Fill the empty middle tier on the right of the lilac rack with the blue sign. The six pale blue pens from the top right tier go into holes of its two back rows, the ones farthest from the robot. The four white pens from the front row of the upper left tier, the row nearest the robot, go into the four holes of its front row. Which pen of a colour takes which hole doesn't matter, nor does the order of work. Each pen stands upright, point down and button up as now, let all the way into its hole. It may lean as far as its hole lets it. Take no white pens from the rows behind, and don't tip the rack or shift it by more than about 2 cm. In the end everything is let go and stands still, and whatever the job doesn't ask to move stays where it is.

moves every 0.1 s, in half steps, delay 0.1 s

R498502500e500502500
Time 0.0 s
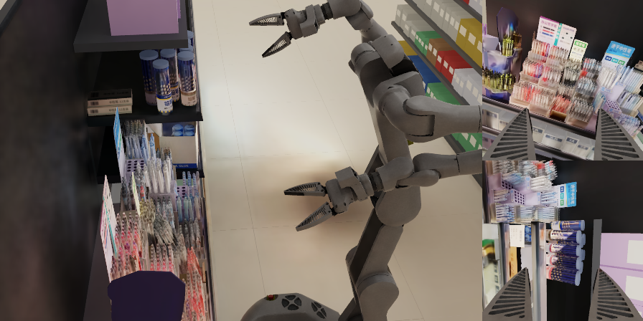C534 R509697731407536489464407496119e619728784 L531770582406532488479472594119e688706575

R494504501498500500500e502506498
R489508505494500499500e504512496
R483514508490500497500e507518493
R478518514488500497500e507524491
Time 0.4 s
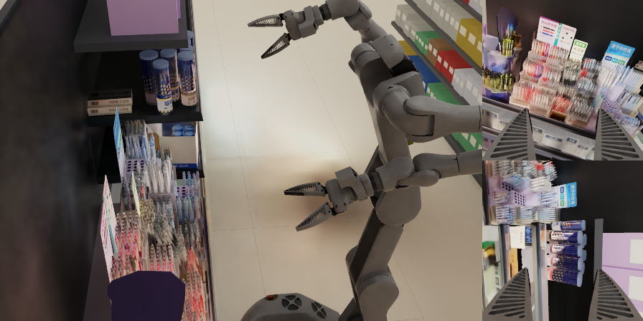C534 R507699731408537488463407499119e620729784 L531770582406532488479472594119e688706575

R474526515486500499500e509532487
R470530517482502498500e512538483
R468534519480502498500e512538483
R464542518478502496500e514542479
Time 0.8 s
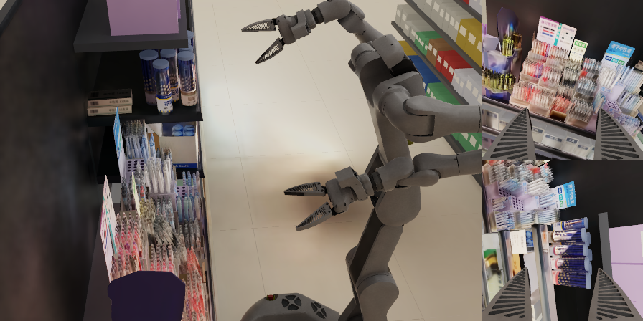C534 R502706733409538484461409509119e622736781 L531770582406532488479472594119e688706575

R462548518476502497500e517544474
R460556518474502497500e519550468
R462564516472504497500e520552462
R463570512470504497500e523552458
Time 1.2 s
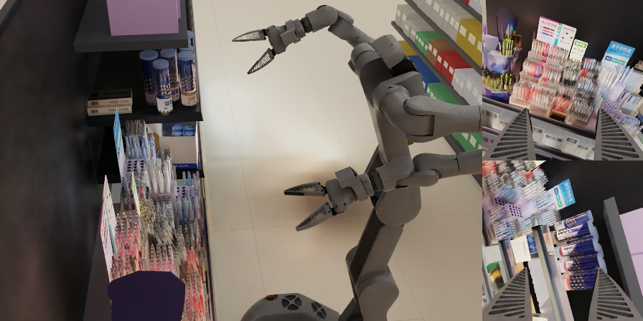C534 R494718736410537478458413525119e625745775 L531770582406532488479472594119e688706575

R463578506468504497500e523554452
R464584500466506496500e524554446
R469586493466506496500e524552442
R472588483466506496500e527548436
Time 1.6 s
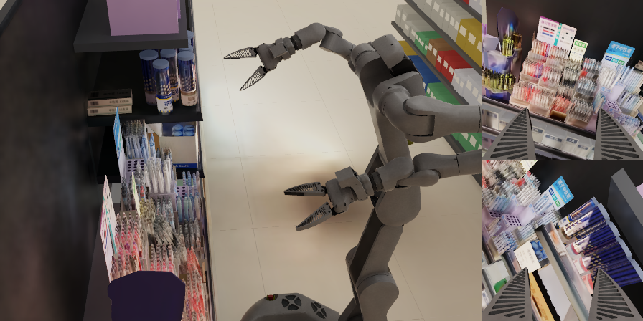C534 R486735735411535472456423545119e630756765 L531770582406532488479472594119e688706575

R475588471464506498500e527546432
R478588459464506498500e528542427
R481586452464506498500e526536426
R484578440464506498500e524532424
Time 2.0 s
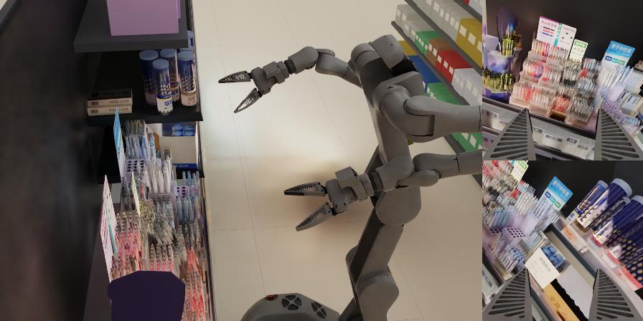C534 R481754726411529466455438565119e635764752 L531770582406532488479472594119e688706575

R489572428464506498500e522526422
R493562419466506498500e520522424
R495550415466506498500e518516425
R496538409468506499500e516512425
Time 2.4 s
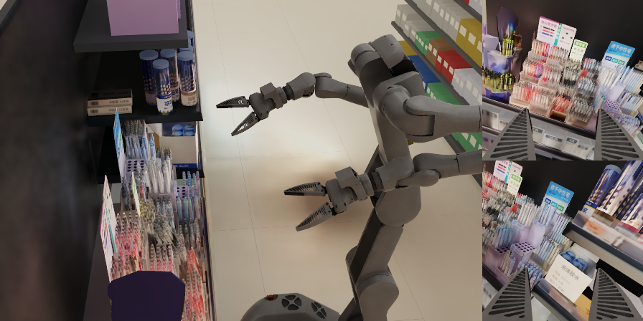C534 R480769709410522462457458580119e640769736 L531770582406532488479472594119e688706575

R498528405470504499500e516508427
R500516405470504501500e513504433
R502506408472504501500e515498437
R503498412474504499500e512496441
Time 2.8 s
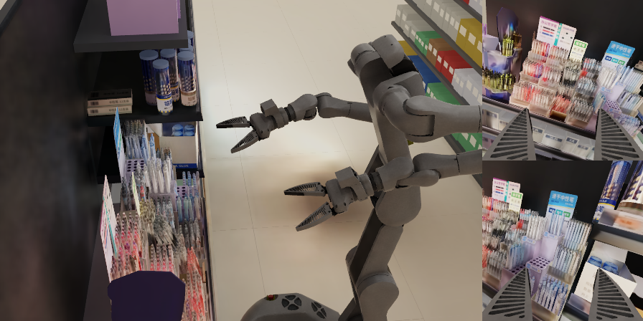C534 R480775688409514460458477588119e643770722 L531770582406532488479472594119e688706575

R503488418476504499500e510496447
R504484426478502502500e509494455
R505482436480502502500e506494460
R504482446484502500500e506494466
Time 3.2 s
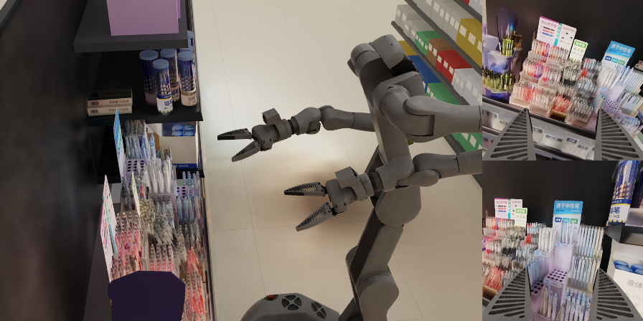C534 R481773671409507460459492591119e646769712 L531770582406532488479472594119e688706575

R503482456488502501500e503494474
R501486470492502501500e502496480
R500490484e501498488
R499496494e498500496
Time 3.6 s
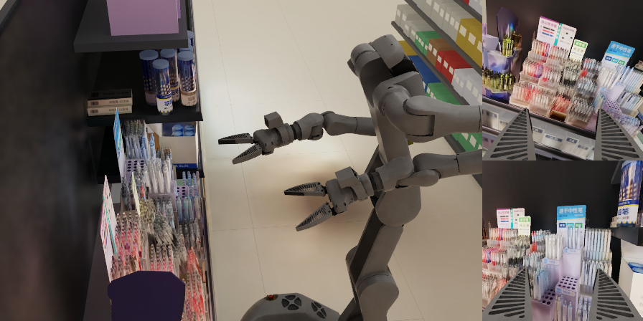C534 R482770663408504460460499592119e647768707 L531770582406532488479472594119e688706575

hold
hold
hold
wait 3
R488498499500500500460
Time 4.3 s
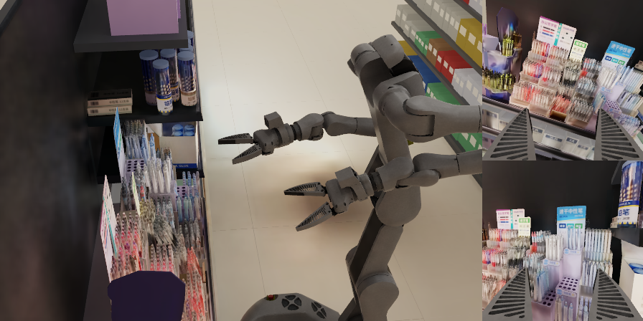C534 R482770663408504461461499592119e646769707 L531770582406532488479472594119e688706575

R476498497498500500460
R470500499498500500460
R468500499500500500460
R468500501500500500460
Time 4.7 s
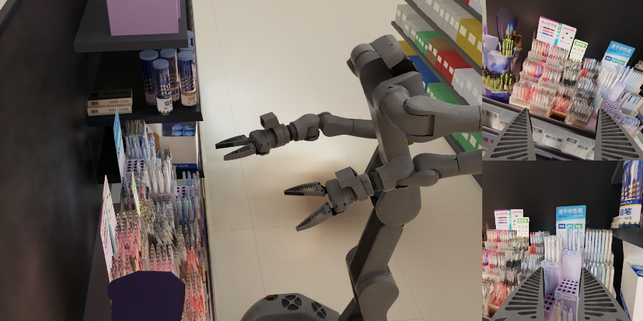C534 R478769662408503460460500592055e642771706 L531770582406532488479472594119e688706575

R468500501500500500470
R470500501500500500486
R476500501
R476500501
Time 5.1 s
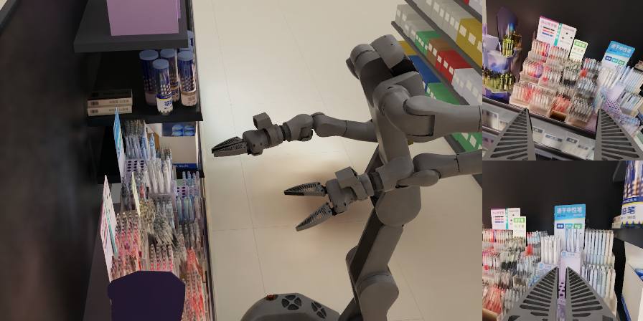C534 R472769661408503460460499592013e636774704 L531770582406532488479472594119e688706575

R472500501
R470500501
R470500501
R468500501
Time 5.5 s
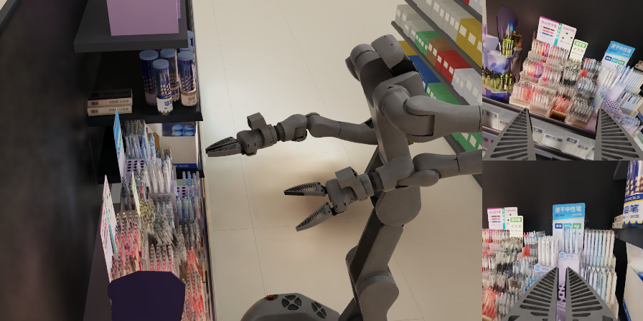C534 R467770661408503460460499592013e631776703 L531770582406532488479472594119e688706575

R468498501
R470498501
R476500501
R454478499
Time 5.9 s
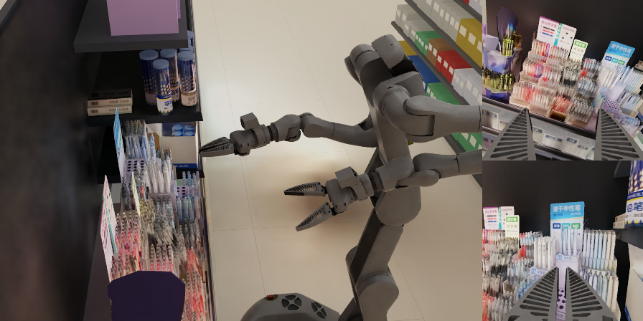C534 R461769661408503460460499592013e623779702 L531770582406532488479472594119e688706575

R430458497
R416442497
R414440497
R412438497
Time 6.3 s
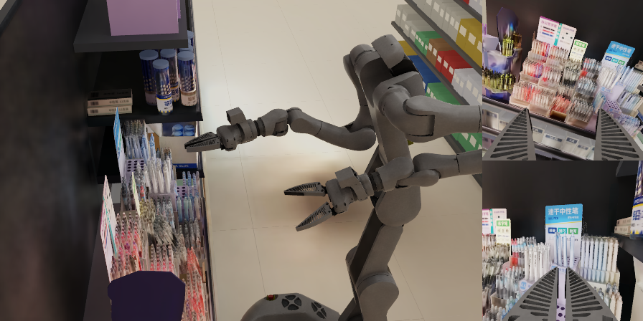C534 R448763660408504460460499592013e609781699 L531770582406532488479472594119e688706575

R414438497
R430448497
R444458498
R470476499
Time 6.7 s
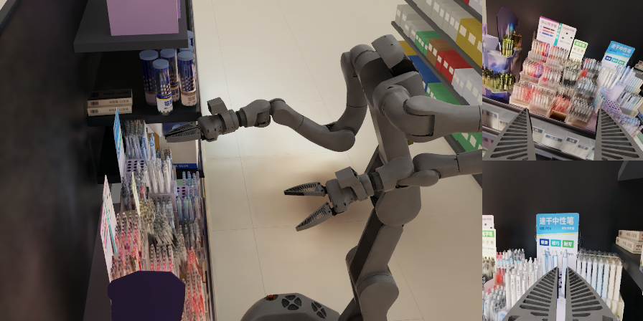C534 R433753659408504461461499592013e591780696 L531770582406532488479472594119e688706575

R490488501
hold
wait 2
R485482494
R471462487498498500500
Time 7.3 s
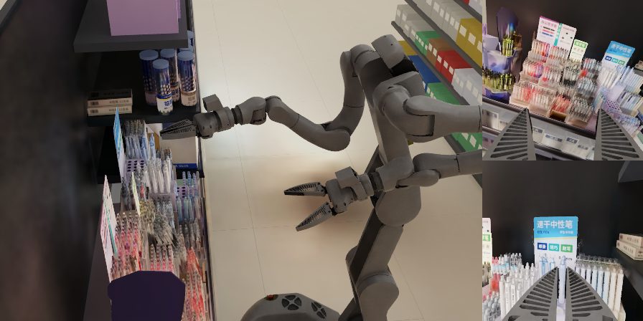C534 R430750659408504460460499592013e586779695 L531770582406532488479472594119e688706575

R469468485
R473486487
R477498490
R479496492
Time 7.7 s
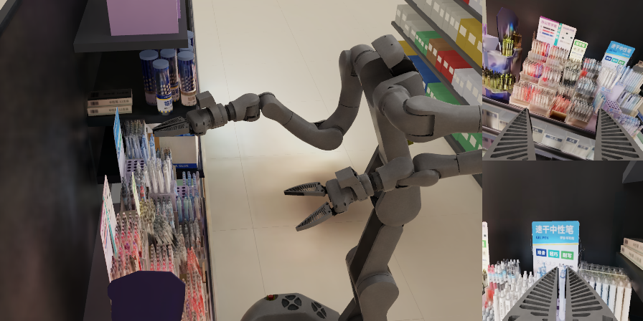C534 R424746656409504460460500591013e579777694 L531770582406532488479472594119e688706575

R485498494e485498510
R490498495e489500513
R494500497502500500493
R498498496500500500493
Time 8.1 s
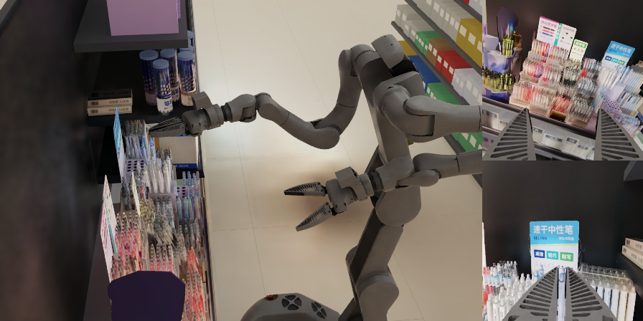C534 R422746655408503460460500592010e576777695 L531770582406532488479472594119e688706575

hold
R500500496
R500490496
R500478496
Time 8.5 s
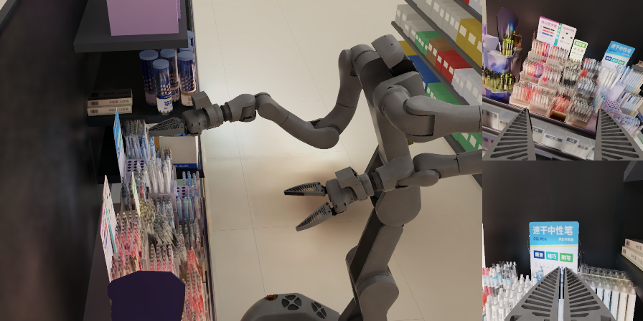C534 R421746655408504460460500592005e576777695 L531770582406532488479472594119e688706575

R502454498
R502438498
R512436497502500504500
R523440496504500504500e483496510
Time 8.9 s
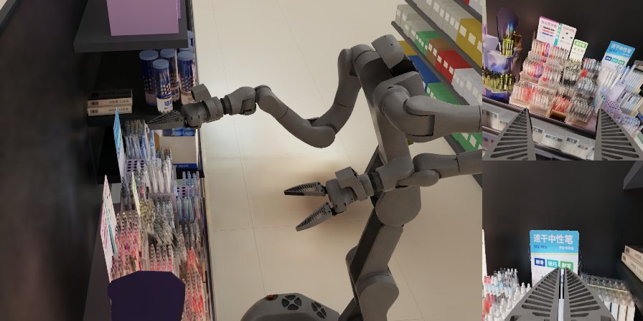C534 R422738655408504460460500592005e572775694 L531770582406532488479472594119e688706575

R526464497504500504500e497504512
R528484497
R528498497504500500500
R526502497
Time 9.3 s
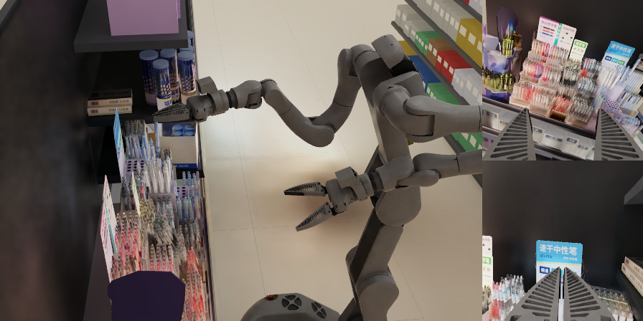C534 R427731654409502459459498591005e572776695 L531770582406532488479472594119e688706575

R524500499
R518502500502500502500
R539482496
R566462489504502504500
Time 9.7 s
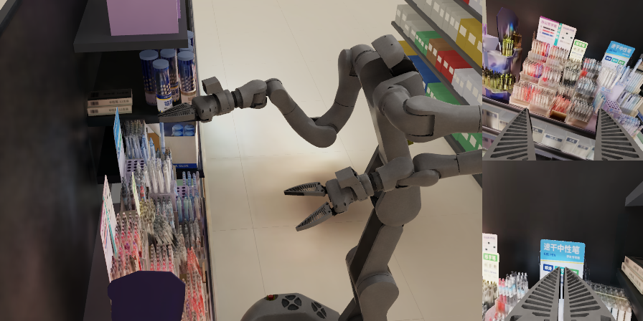C534 R432730653409502459459496591005e574777696 L531770582406532488479472594119e688706575

R547472495
R516494502
R502504504
R500502504
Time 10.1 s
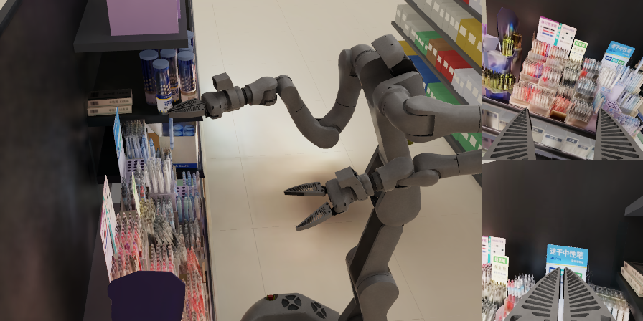C534 R439726651408501460460494591005e577777696 L531770582406532488479472594119e688706575

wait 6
R496508498e500500502
R485528492e508504505
R472558483e519508506
R466586478502498498500e530510505
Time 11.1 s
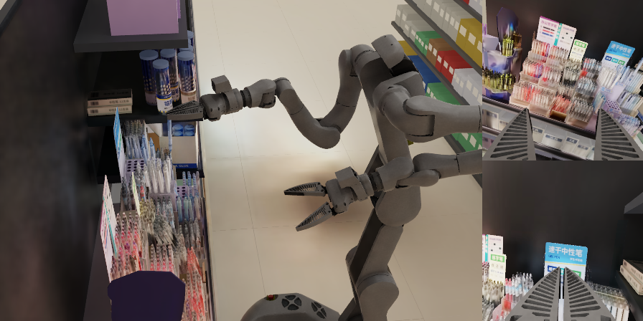C534 R437729651408501461461494592005e579778696 L531770582406532488479472594119e688706575

R466610476e537510508
R472622479e541512508
R484626480e543510509
R496616483e539508508
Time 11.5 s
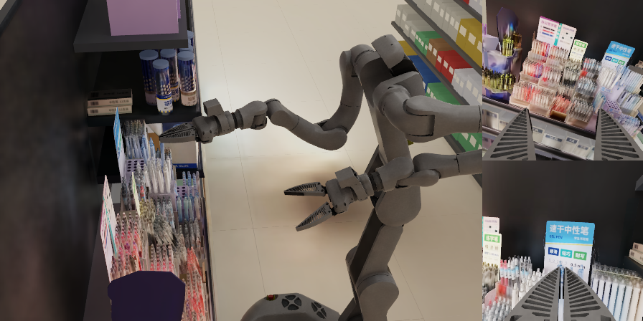C534 R430750647408502460460493591005e585780698 L531770582406532488479472594119e688706575

R501596488e531506507
R505562492e520504504
R505526494e510502503
R502506496
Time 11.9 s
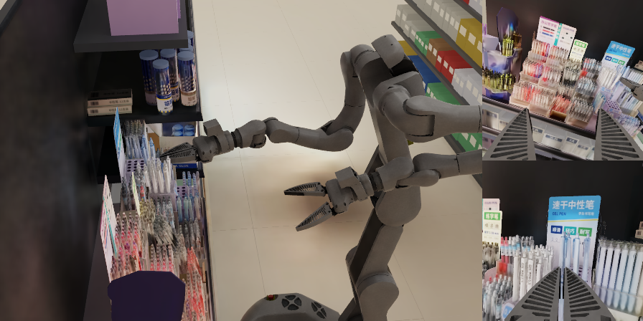C534 R430766646408502460460493591005e591781699 L531770582406532488479472594119e688706575

hold
hold
hold
hold
hold
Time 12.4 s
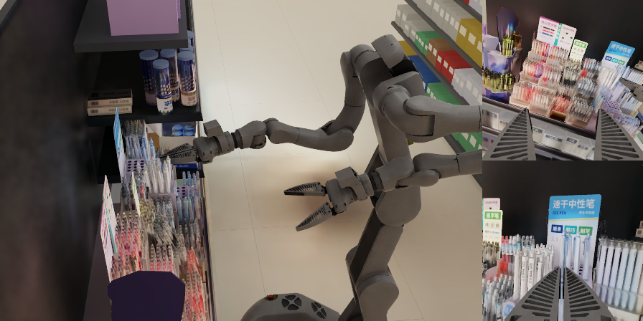C534 R430766646408502460460493591005e591781699 L531770582406532488479472594119e688706575

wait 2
R500506500
R500512498504500502500
R500522498
R500528502
R500524502
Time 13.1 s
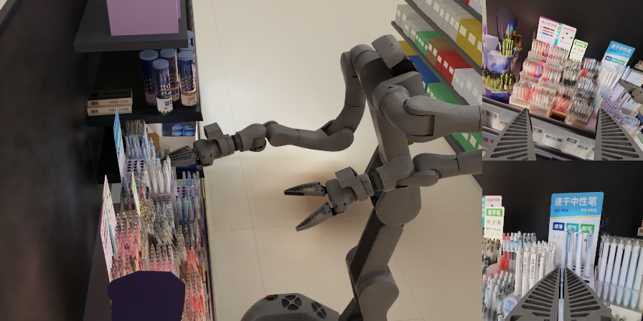C534 R431769645409502460460492591005e591781700 L531770582406532488479472594119e688706575

R500524502500502498500
R500528504498502496500
R500522502
R500518502
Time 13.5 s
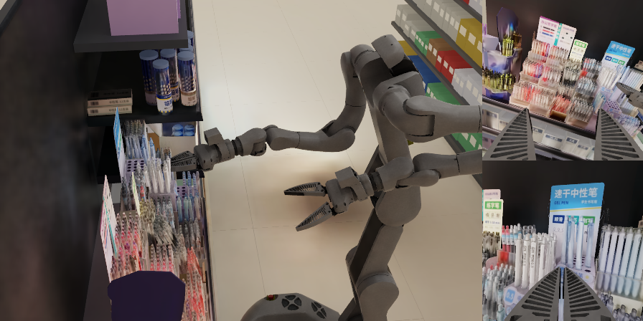C534 R431774645408503460460493591005e592781700 L531770582406532488479472594119e688706575

R498518504
R498514504498500500509
R498506504498500500509
R499500506500500500507
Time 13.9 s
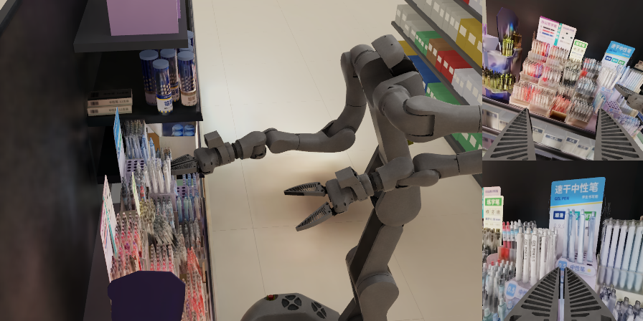C534 R431777644408503460460494591009e593782700 L531770582406532488479472594119e688706575

R500496504
R503488506
R506480505
R500452516
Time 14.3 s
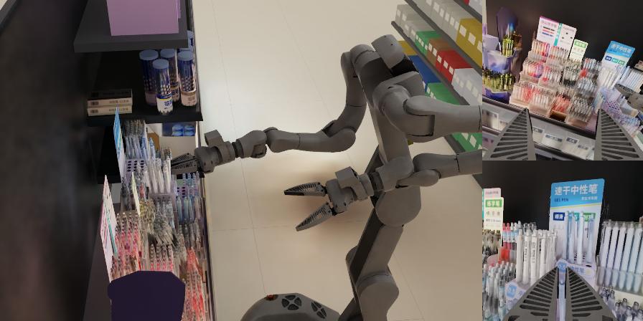C534 R431776645408503460460494591013e593782700 L531770582406532488479472594119e688706575

R495428528
R487410529
R484408522498500500500
R482416518
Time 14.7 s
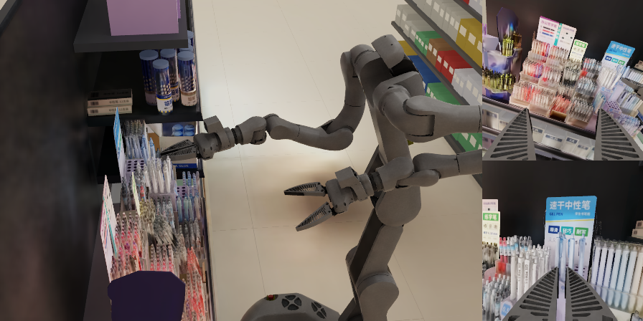C534 R430763649408504460460494591013e590781700 L531770582406532488479472594119e688706575

R485424512
R491454505
R496478504
R498494502
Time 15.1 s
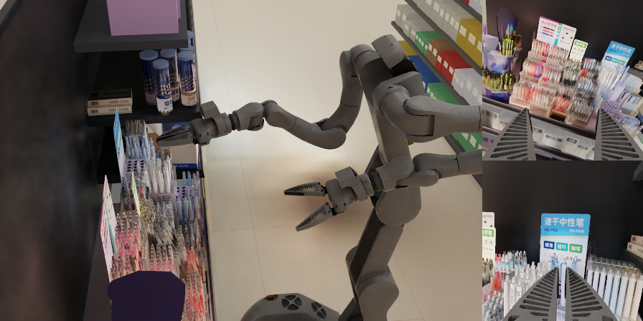C534 R428752651408504460460494591013e584780699 L531770582406532488479472594119e688706575

R498494502
R498494502
R498496502
hold
hold
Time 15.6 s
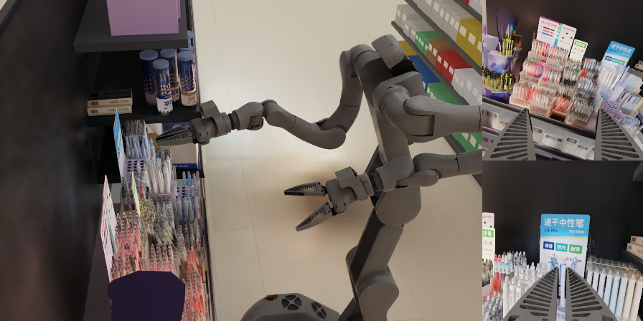C534 R428752651408503460460495591013e583780699 L531770582406532488479472594119e688706575

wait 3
R496478500
R490454499498500500500
R483462494
R477484490
R477500490
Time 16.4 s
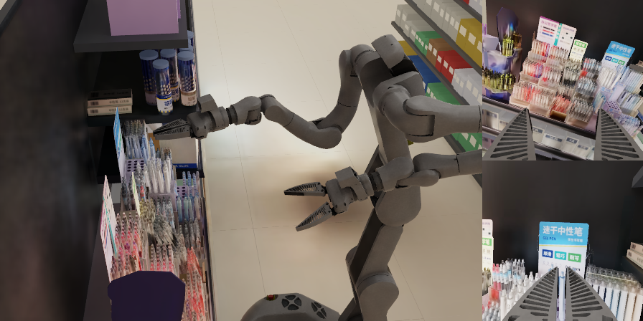C534 R425746651408503460460495591013e579778698 L531770582406532488479472594119e688706575

R479500490
R485500492
R490500495
R494500495500500500493
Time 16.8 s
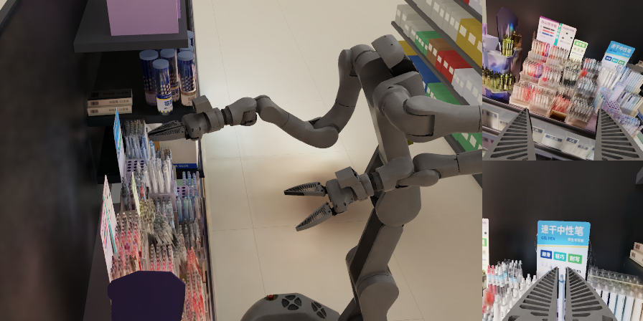C534 R422746649408503460460496591013e576777696 L531770582406532488479472594119e688706575

R496500496500500500493
hold
hold
R500490498
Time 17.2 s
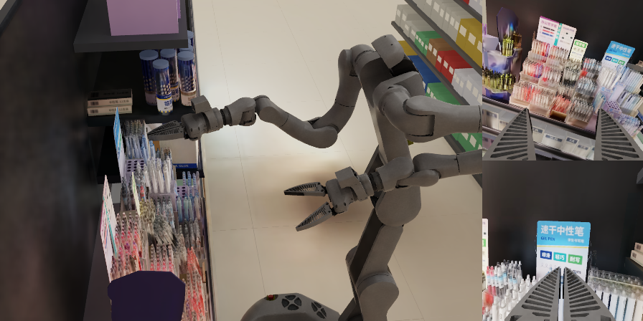C534 R421746649408503460460496591005e575777696 L531770582406532488479472594119e688706575

R500478498
R500456496
R503442494
R513438495
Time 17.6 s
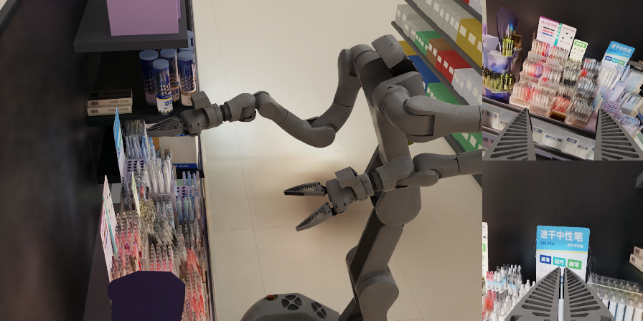C534 R421741649408504460460496591005e573776695 L531770582406532488479472594119e688706575

R524442501500500504500
R530464501
R530488501500500504500
R528504503
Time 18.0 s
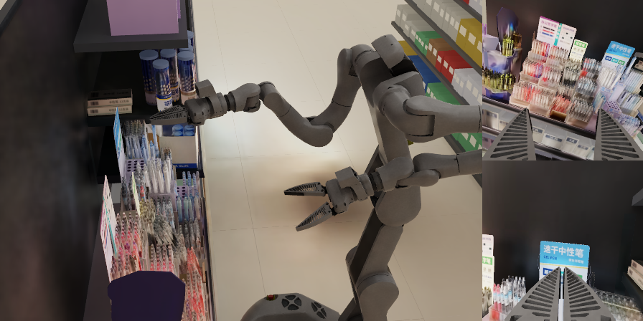C534 R426731649409501460460496591005e571775695 L531770582406532488479472594119e688706575

R528504505
R526502505502500502500
R518506504
R540484504
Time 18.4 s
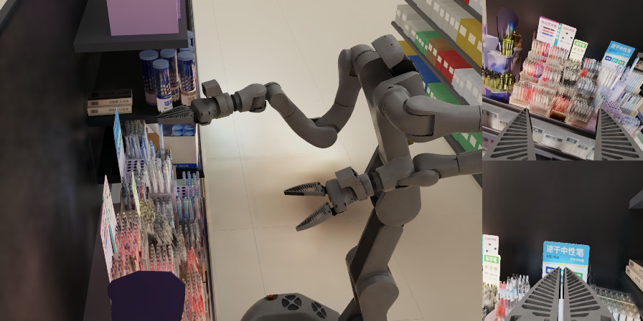C534 R430731650409500460460495591005e575777696 L531770582406532488479472594119e688706575

R568460507502500504500
R548474507
R514500505
R502508502
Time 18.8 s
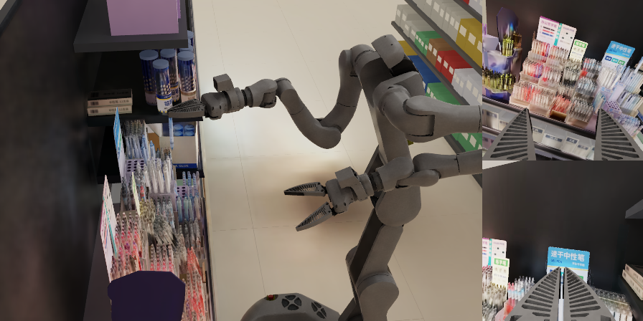C534 R439725650409498459459494591005e579778697 L531770582406532488479472594119e688706575

R502504500
R500504500
R500504500
hold
R496510500e506502501
R484530496e512504503
R473558491e521508506
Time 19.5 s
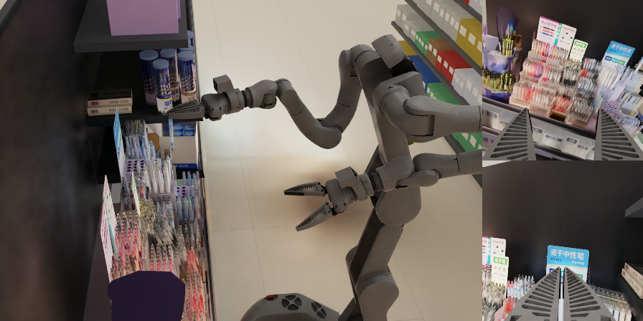C534 R438727650409498460460494591005e580779697 L531770582406532488479472594119e688706575

R465588492e529510511
R462610494e535510514
R470622499e537510514
R479624504e537510514
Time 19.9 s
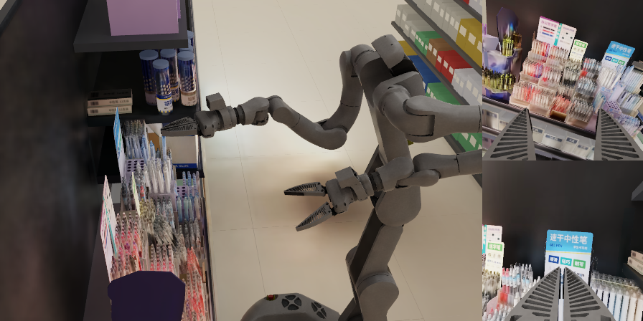C534 R432744648409498459460493591005e585780699 L531770582406532488479472594119e688706575

R489616507e533508514
R497596508e527506511
R501562508e517504508
R499526508e508502505
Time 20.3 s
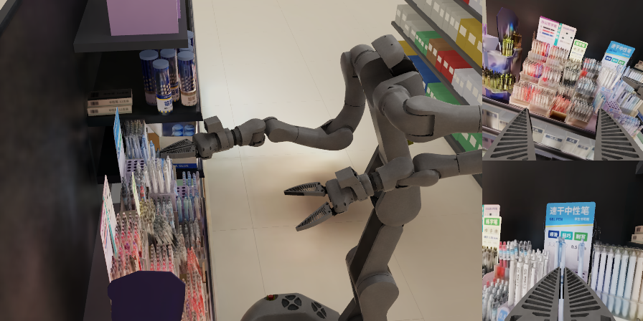C534 R430764649409498459459493591005e591782701 L531770582406532488479472594119e688706575

R497506506
R498500504
R498500504
R498500504
R500500504
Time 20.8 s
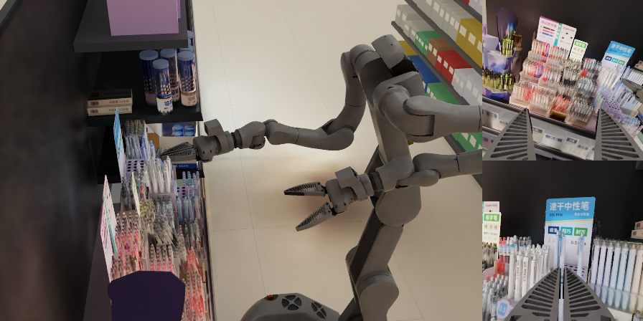C534 R430766649409499459459494591005e591782701 L531770582406532488479472594119e688706575

hold
hold
R500506502500500502500
R500512500
R502524500
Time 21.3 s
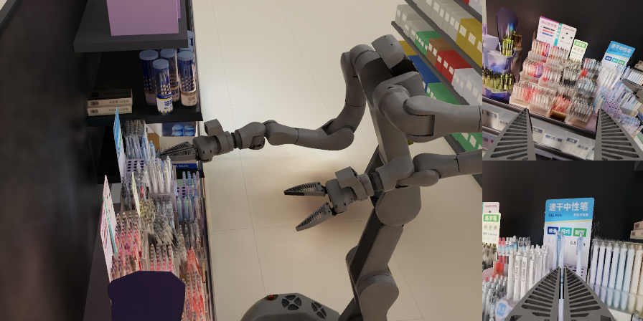C534 R430767650409498459460494591005e592782702 L531770582406532488479472594119e688706575

R502530500
R500526500
R500524500498500500500
R500528500
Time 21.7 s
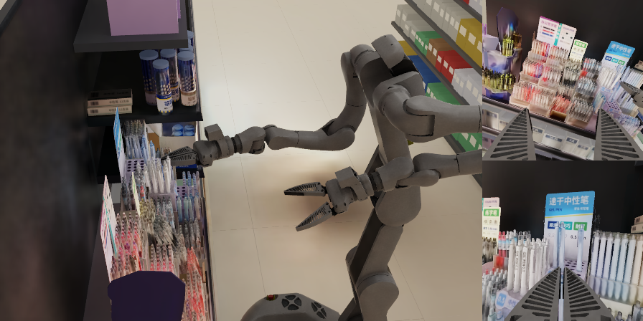C534 R430771650409497459460494591005e592782702 L531770582406532488479472594119e688706575

R500526500498500498500
R500520500
R502518500
R502514498500500500509
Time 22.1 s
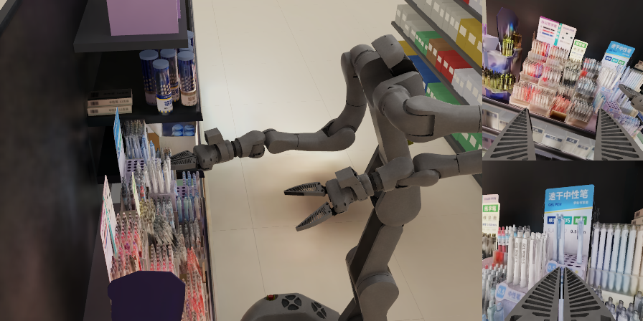C534 R430776650409497459460495591005e593782702 L531770582406532488479472594119e688706575

R500508500500500500509
R500502500500500500507
R502498498
R506490499
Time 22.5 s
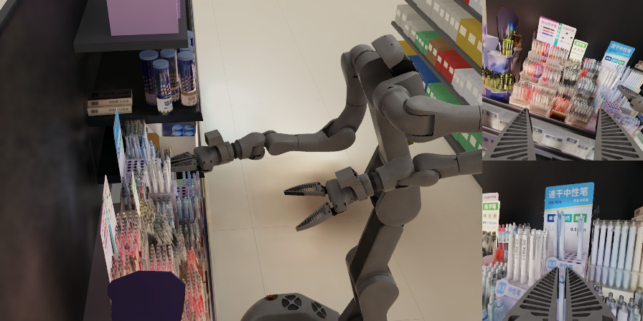C534 R430777650409497460460495591012e593782702 L531770582406532488479472594119e688706575

R508482499
R505454494502500496500
R501428490505500494500
R496408485505500494500
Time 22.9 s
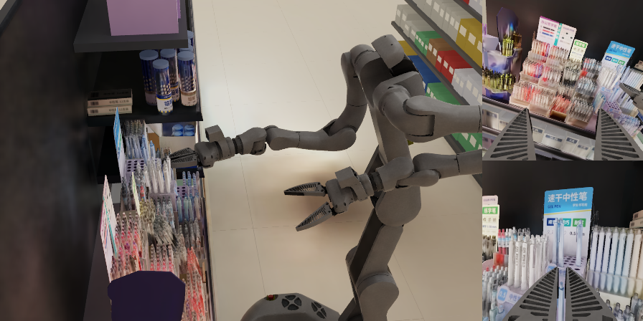C534 R431771650408500460460495592013e593782702 L531770582406532488479472594119e688706575

R492408483505498494500
R492416483
R491424487
R495456489
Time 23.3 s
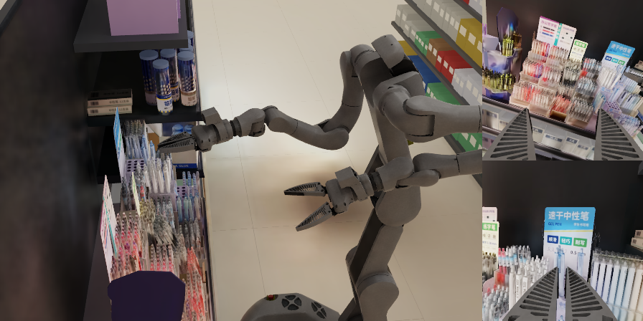C534 R429755648409504460460494591013e586780699 L531770582406532488479472594119e688706575

R499480492
R501496494
R501496494
R503498494
R502498496
